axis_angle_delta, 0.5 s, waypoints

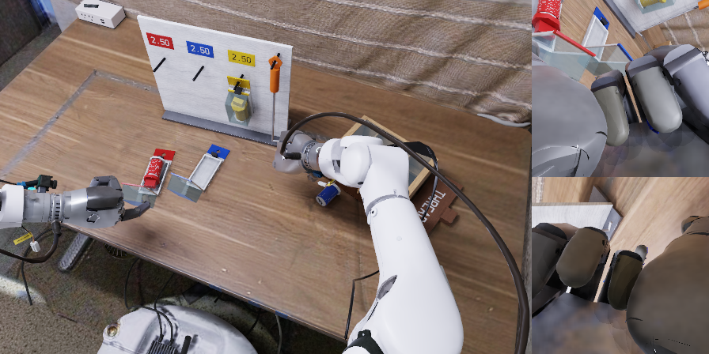R 629 -222 95, 41 -13 -90, -31 -95 0, 46, tips -17 -139 238, -14 -190 237, 4 -138 136, 28 -137 128, 37 -151 114. L 427 119 116, 88 15 -45, 17 -99 0, 70, tips -64 130 223, -62 209 223, -24 140 125, -1 144 121, 16 150 113. Camera 84 -330 901, 52 18 -84, 33 -94 0

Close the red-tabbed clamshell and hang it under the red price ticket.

right position: 1.2 -8.1 -3.6; rotation: 0.03 0.10 -0.99 6.1; gripper: 4.8; thumb: 0.0 0.0 0.0; index: 0.0 0.0 0.0; middle: 0.0 0.0 0.0
left position: -0.2 0.0 -0.1; rotation: 0.46 0.83 -0.33 0.2; gripper: 7.2; thumb: 0.0 0.0 0.0; index: 0.0 0.0 0.0; little: 0.0 0.0 0.0
